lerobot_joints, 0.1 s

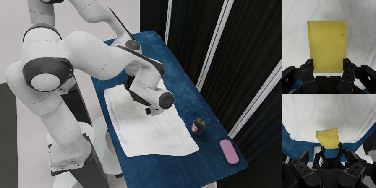R joints 18 -4 -21 -148 56 124 1, 413 -133 173, -1 71 -71, -100 -1 1, 85. L joints 11 13 -43 -141 17 149 -15, 400 -21 90, 1 0 -100, -97 -23 -1, 56. Camera 160 -769 1055, 21 57 -79, 94 -35 0
{"right_j1.pos": 17.7, "right_j2.pos": -4.2, "right_j3.pos": -20.7, "right_j4.pos": -147.9, "right_j5.pos": 55.8, "right_j6.pos": 123.8, "right_j7.pos": 0.6, "right_grip.pos": 100, "left_j1.pos": 10.6, "left_j2.pos": 12.6, "left_j3.pos": -42.6, "left_j4.pos": -140.5, "left_j5.pos": 17.4, "left_j6.pos": 148.9, "left_j7.pos": -14.7, "left_grip.pos": 66}

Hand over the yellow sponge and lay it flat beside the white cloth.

{"right_j1.pos": 17.9, "right_j2.pos": -4.1, "right_j3.pos": -20.6, "right_j4.pos": -147.9, "right_j5.pos": 56.0, "right_j6.pos": 124.1, "right_j7.pos": 0.6, "right_grip.pos": 100, "left_j1.pos": 11.9, "left_j2.pos": 11.1, "left_j3.pos": -44.5, "left_j4.pos": -140.0, "left_j5.pos": 14.6, "left_j6.pos": 146.9, "left_j7.pos": -9.4, "left_grip.pos": 19}
